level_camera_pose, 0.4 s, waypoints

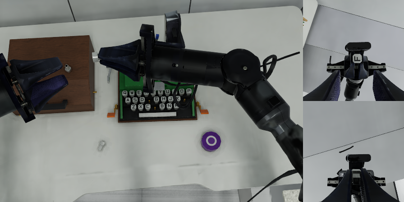R -75 498 279, -98 6 17, 1 96 -28, 8. L -159 491 243, 85 13 51, -1 -96 28, 36. Camera 946, 0 93 37, 100 0 0
R481625320402506517501596472008 L460623311585513551499404528036

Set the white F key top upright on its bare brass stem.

R485625310401506515507599507000 L467624303589515544486419557036
